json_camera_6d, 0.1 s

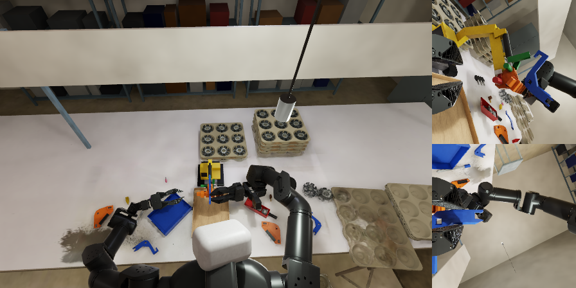R -20 264 1043, -96 13 -24, -1 -90 -43, 24. L -189 279 1156, 94 -20 26, 25 95 -17, 25. Camera 1258, 0 -64 -77
{"right": {"position": [-0.020, 0.264, 1.043], "rotation": [0.270, 0.414, -0.870, -0.010, -0.902, -0.432], "gripper": 0.024}, "left": {"position": [-0.189, 0.279, 1.156], "rotation": [0.218, -0.226, -0.949, 0.251, 0.953, -0.169], "gripper": 0.025}}

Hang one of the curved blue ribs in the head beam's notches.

{"right": {"position": [-0.020, 0.269, 1.046], "rotation": [0.268, 0.413, -0.870, -0.010, -0.902, -0.431], "gripper": 0.000}, "left": {"position": [-0.189, 0.279, 1.156], "rotation": [0.218, -0.226, -0.949, 0.251, 0.953, -0.170], "gripper": 0.025}}
